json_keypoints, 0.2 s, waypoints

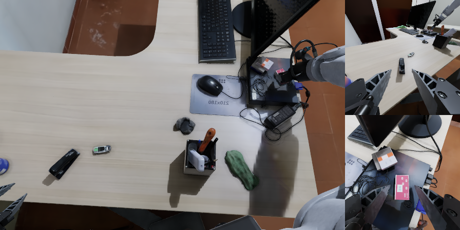R 440 -550 61, 47 3 -88, 6 -100 0, 57. L 312 398 126, 54 -69 -48, -79 -61 0, 49. Camera 104 10 836, 38 -13 -92, -32 -95 0
{"right": {"points": [383.5, -554.1, 166.9, 437.9, -511.8, 61.3, 442.4, -589.0, 61.1]}, "left": {"points": [246.8, 481.3, 183.7, 284.2, 376.8, 126.4, 338.9, 419.5, 126.3]}}

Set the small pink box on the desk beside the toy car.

{"right": {"points": [385.8, -553.5, 159.5, 439.9, -513.1, 53.7, 444.4, -586.8, 53.6]}, "left": {"points": [246.6, 481.3, 183.5, 283.9, 376.6, 126.3, 338.9, 419.5, 126.4]}}
